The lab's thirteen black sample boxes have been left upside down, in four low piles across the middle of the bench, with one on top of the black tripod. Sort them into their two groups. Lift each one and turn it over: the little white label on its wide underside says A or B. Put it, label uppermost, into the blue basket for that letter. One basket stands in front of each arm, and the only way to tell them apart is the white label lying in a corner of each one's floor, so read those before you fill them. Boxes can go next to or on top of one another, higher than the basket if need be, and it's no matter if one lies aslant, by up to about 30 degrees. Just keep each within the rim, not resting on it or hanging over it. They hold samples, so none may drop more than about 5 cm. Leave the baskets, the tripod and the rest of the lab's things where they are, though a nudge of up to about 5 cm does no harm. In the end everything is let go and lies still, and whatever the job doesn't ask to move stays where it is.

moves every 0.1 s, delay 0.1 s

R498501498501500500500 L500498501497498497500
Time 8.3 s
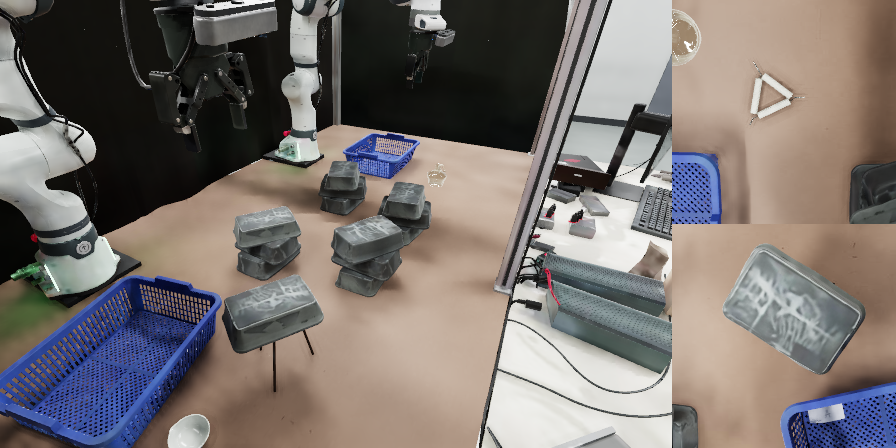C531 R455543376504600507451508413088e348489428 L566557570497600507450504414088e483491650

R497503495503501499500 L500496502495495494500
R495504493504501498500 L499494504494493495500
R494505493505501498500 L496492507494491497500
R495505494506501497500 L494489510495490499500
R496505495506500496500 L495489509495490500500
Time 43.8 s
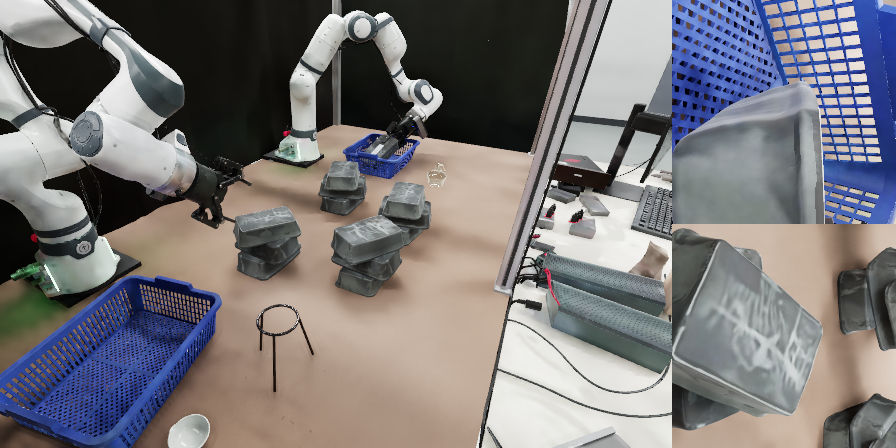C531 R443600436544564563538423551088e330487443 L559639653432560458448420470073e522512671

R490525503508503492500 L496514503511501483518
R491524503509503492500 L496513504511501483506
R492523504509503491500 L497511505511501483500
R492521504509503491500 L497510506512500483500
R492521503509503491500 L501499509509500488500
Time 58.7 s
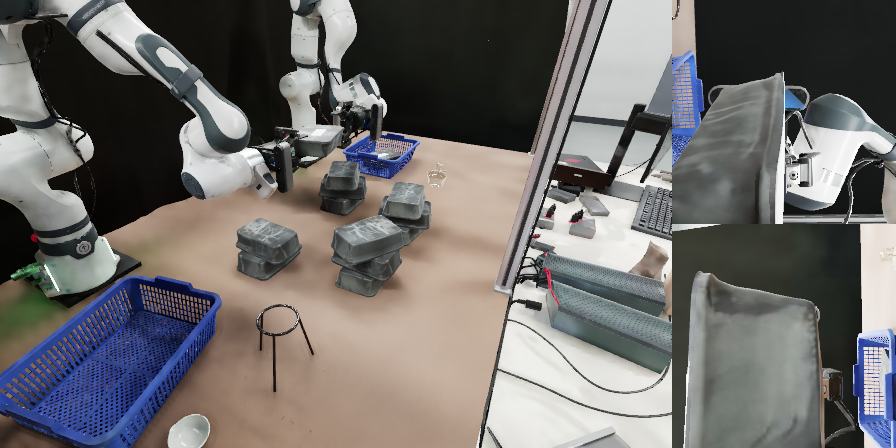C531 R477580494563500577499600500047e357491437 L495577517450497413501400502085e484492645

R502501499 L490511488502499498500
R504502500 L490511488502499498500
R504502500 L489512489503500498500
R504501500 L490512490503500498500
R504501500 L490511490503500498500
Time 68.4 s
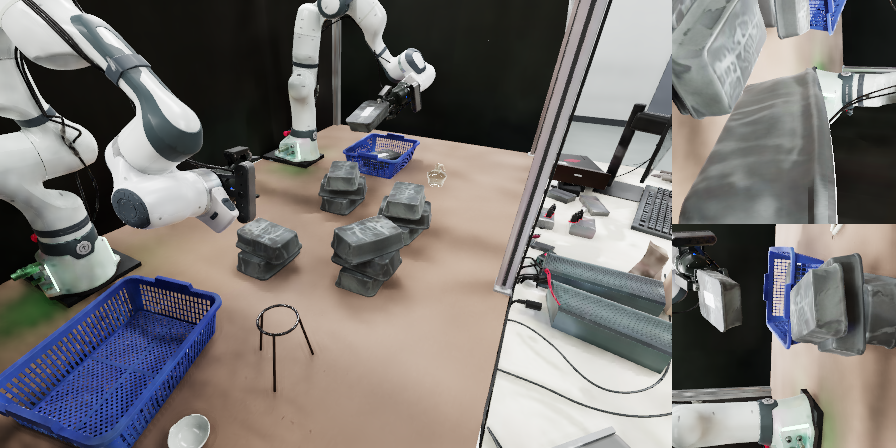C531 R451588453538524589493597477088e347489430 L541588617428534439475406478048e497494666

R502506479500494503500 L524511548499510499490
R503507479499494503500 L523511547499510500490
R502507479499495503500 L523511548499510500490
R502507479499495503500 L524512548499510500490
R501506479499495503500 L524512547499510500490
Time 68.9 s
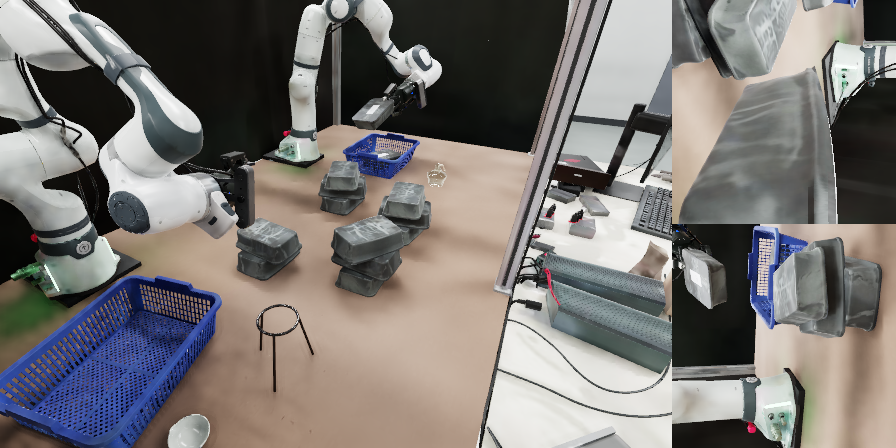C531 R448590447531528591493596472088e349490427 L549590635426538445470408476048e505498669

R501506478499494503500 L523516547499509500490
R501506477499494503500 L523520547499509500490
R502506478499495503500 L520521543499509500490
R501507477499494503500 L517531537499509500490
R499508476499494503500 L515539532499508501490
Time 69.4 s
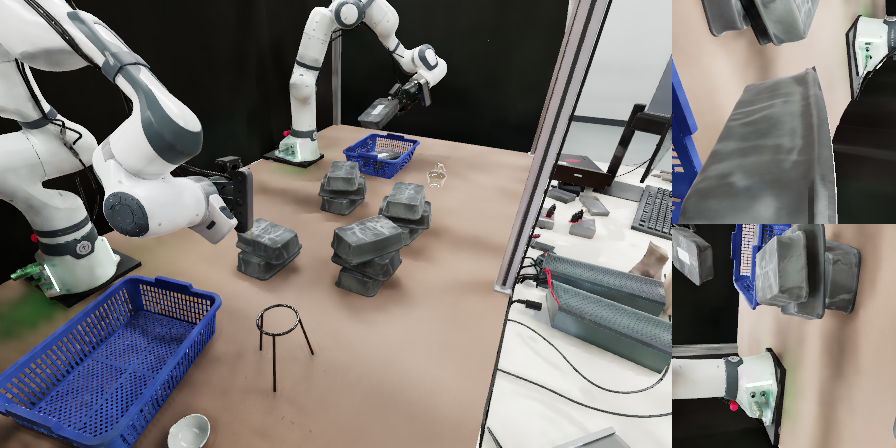C531 R445591441525533591494594468088e351490425 L556595649425542450465409476048e512503671

R501507479499495503500 L511536524498507502490
R500507477499494503500 L509543518498506502490
R499508476498493503500 L507549514498506501490
R501506480499495503500 L504541511498506500490
R502506479499495503500 L502540509498506501490
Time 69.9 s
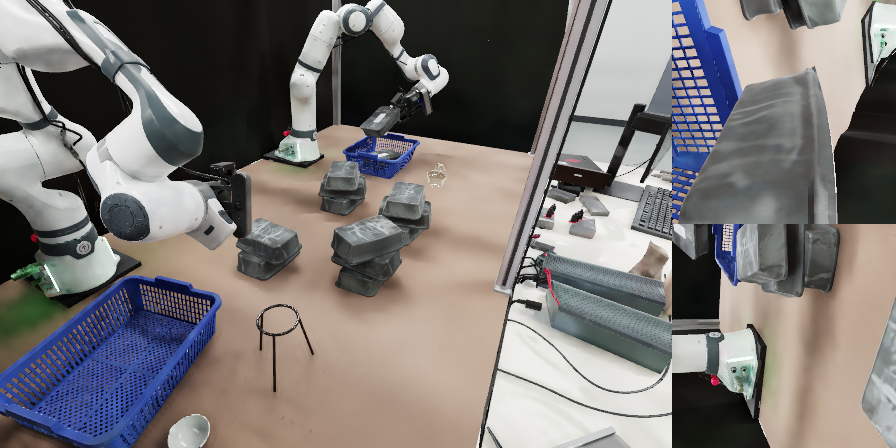C531 R443593435518537591495593463088e353491422 L559607652424542451465409477048e519508672

R501507479499495503500 L502538508498505501490
R500507479499495503500 L502537508498505500490
R502506483500497502500 L501531507498505500490
R502506484501497502500 L501528507498505501490
R502506486501497502500 L500526507498505501490
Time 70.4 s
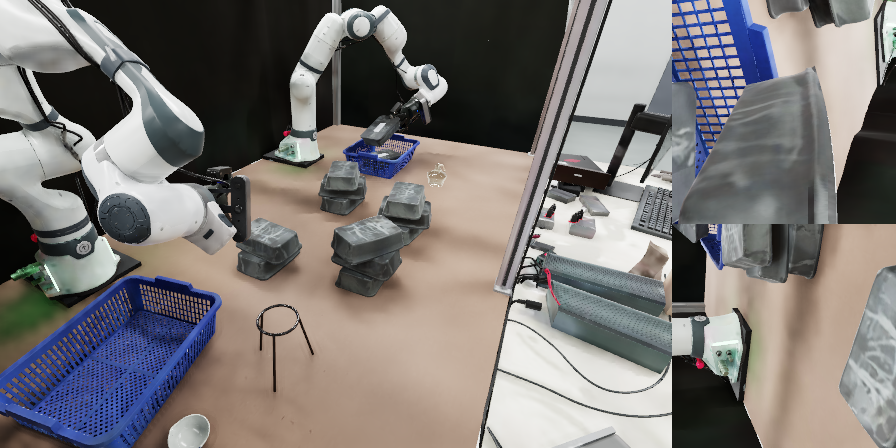C531 R441594431514540591495592461088e354492421 L559615653424542451466409476048e522512673

R502506486500497502500 L501525506498505501490
R502505486500497502500 L500525506498506500490
R502505486500497501500 L500524506498506500490
R503504487501497501500 L500523506498506500490
R503505487501497501500 L500522506498505501490
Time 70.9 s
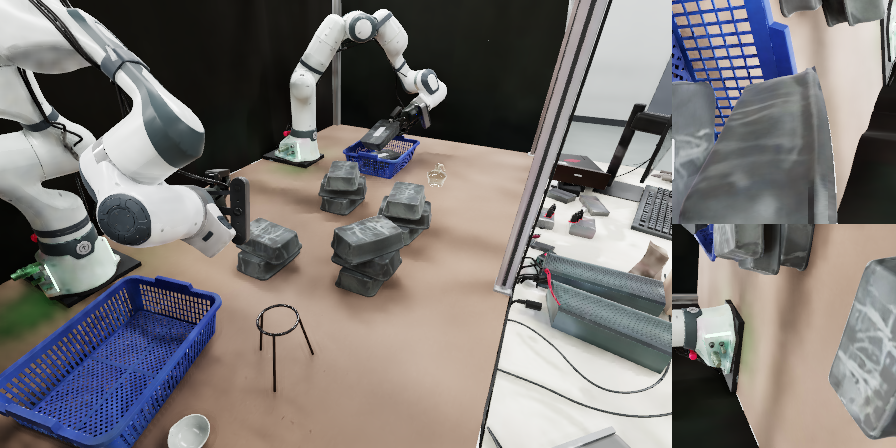C531 R441594429512541590496591459088e354492420 L559619653424542451465409476048e524514673

R503505487501497501500 L500522506498505501490
R503505488 L499520506498505501490
R503505490 L499517506498505501490
R504505491 L499515506498505501490
R504504491 L500513506498505500490
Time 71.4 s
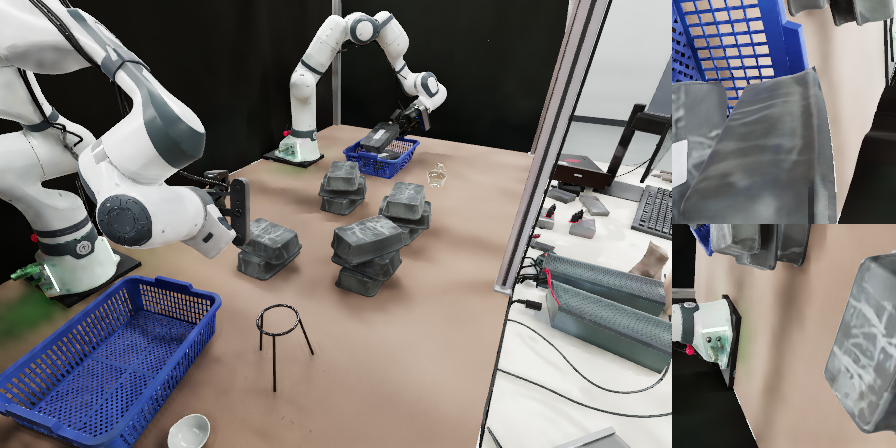C531 R440594428511542590496591458088e355493419 L559621653424542451466409476048e525515673

R504504491 L500513506498505500490
R504504491 L499513506498505500490
R504504493 L499512504498504501490
R503504495 L500509502498503501490
R502502498 L501504501
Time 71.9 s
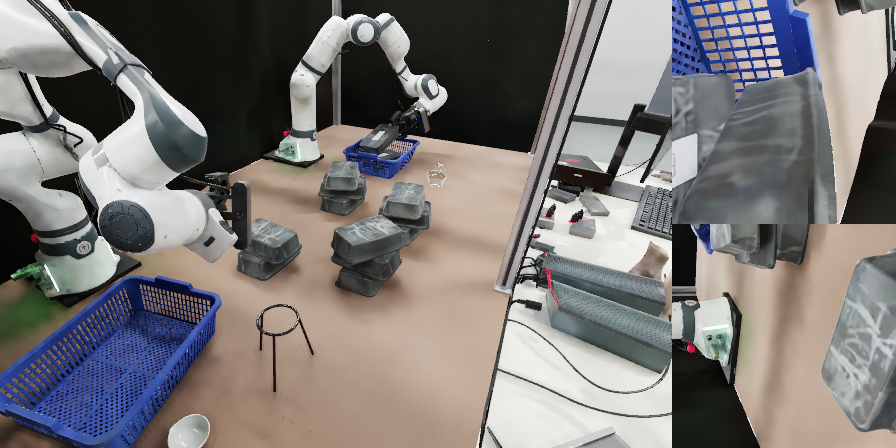C531 R441595426510541591496591460088e357494417 L559625654422541453465409479048e527517673

hold
L500496501
R499498502 L498494501
R498498502 L497494501
R498499502 L497495500
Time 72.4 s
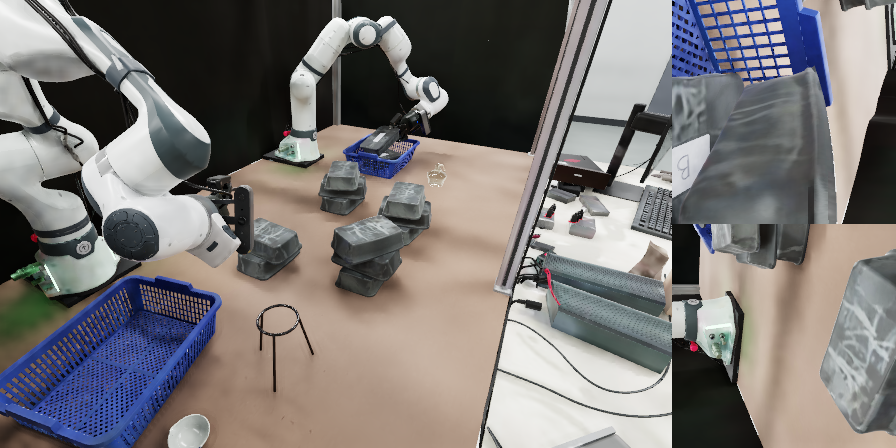C531 R442596426509540591496592460088e358494416 L559626655421540454465409480048e528519673

R498499502 L498496499
R498499502 L498497499
R498499502 L499497499
R498499501 L499498499
R498499501 L499498500
R498499501 L498499500
R498499501 L498499500
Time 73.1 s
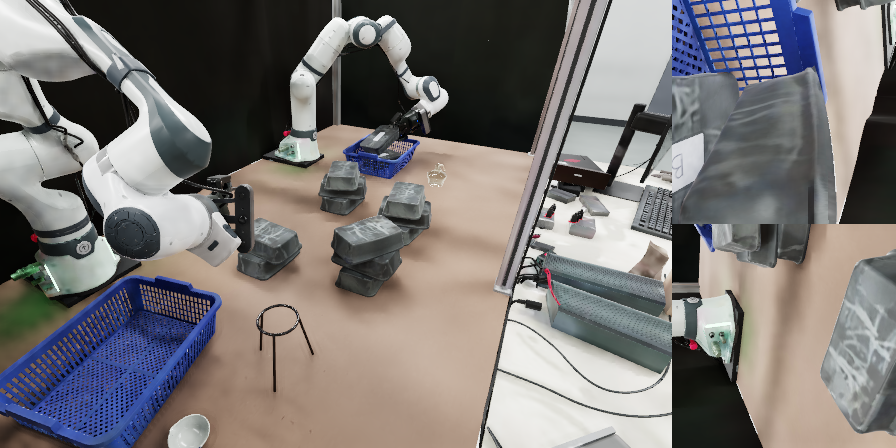C531 R442595426509540591496592460088e358494416 L560625655421541454465409480048e528518673

R498500501 L498500499
R498501501 L497500499
L498501499
L498501500
hold
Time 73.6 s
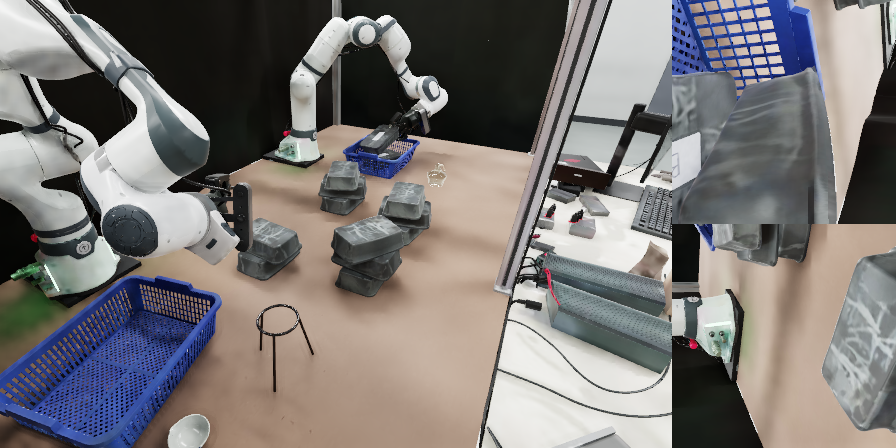C531 R441595427509540591496592460088e357494417 L559625654421540454465408480048e528518673

R502501499
R502501499
hold
hold
hold
R509512503500495500500 L500503499503500496531
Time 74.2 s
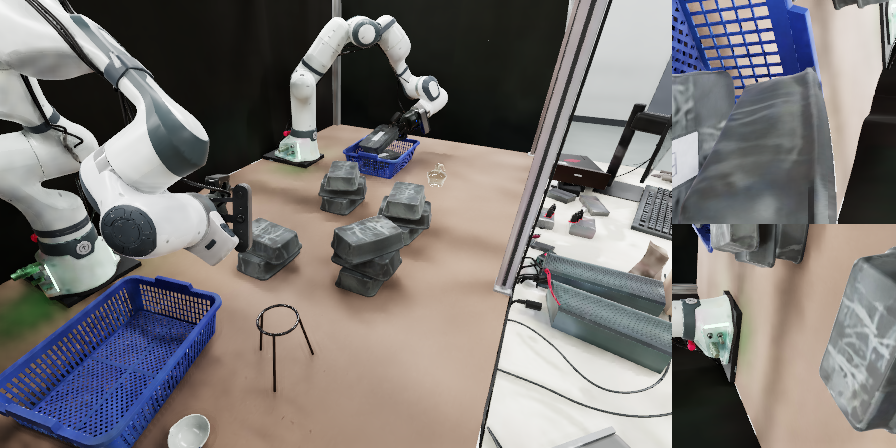C531 R441596426510541591496591459088e359495416 L559625654421540454465409480048e527517673

R517524505501489500500 L499505498505500493531
R522532506502486500500 L497505497506500491530
R529541506503483501500 L497506497507500490524
R534548504504482501500 L498509498507500489511
R533548503505482501500 L500510500507500489500
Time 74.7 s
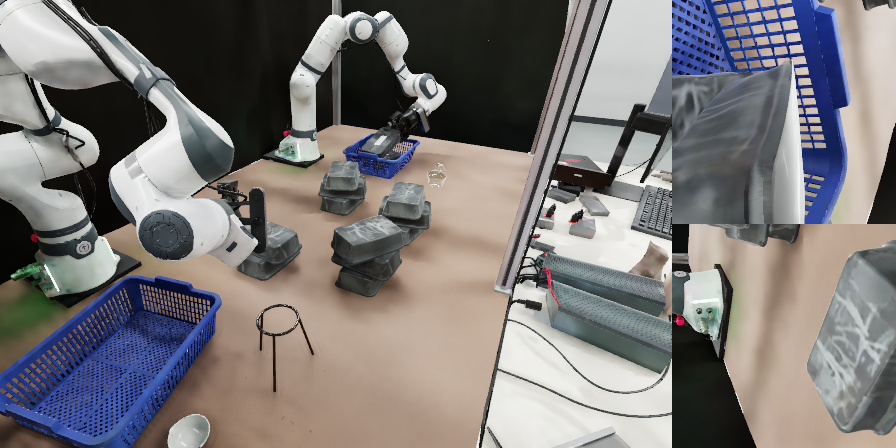C531 R446605430496542591503591458088e368501411 L559628654427552456455415474078e523512672

R534548502505482501500 L501511501507500489500
R533547502506481502500 L503511502507500489500
R530542502505482502500 L503510502507500490500
R530543503505481502500 L504509503507500490500
R530545503505481502500 L505509503508500490500
